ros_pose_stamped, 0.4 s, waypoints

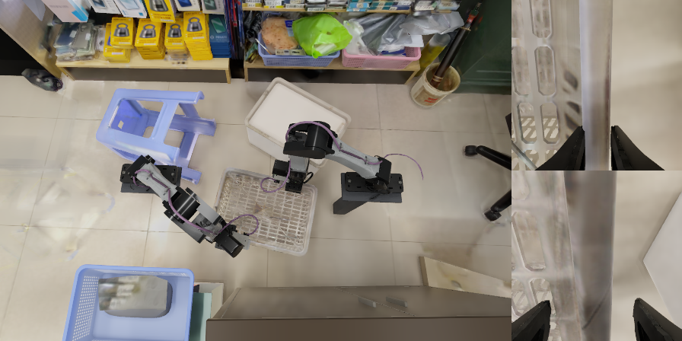R 52 -147 234, 0 -1 -100, 98 -19 0, 55. L -197 111 239, -2 -21 -98, -98 19 -2, 16. Camera -284 -1 1507, 29 2 -96, 4 -100 -1
right_pose: {position: {x: 0.0519, y: -0.1465, z: 0.2335}, orientation: {x: 0.770, y: 0.638, z: -0.005, w: 0.002}}
right_gripper: {position: 0.0550}
left_pose: {position: {x: -0.1970, y: 0.1107, z: 0.2394}, orientation: {x: 0.633, y: -0.767, z: 0.076, w: 0.077}}
left_gripper: {position: 0.0158}

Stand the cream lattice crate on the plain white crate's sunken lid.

right_pose: {position: {x: 0.0524, y: -0.1467, z: 0.2335}, orientation: {x: 0.770, y: 0.638, z: -0.005, w: 0.003}}
right_gripper: {position: 0.0000}
left_pose: {position: {x: -0.1986, y: 0.1060, z: 0.2404}, orientation: {x: 0.634, y: -0.764, z: 0.082, w: 0.085}}
left_gripper: {position: 0.0000}
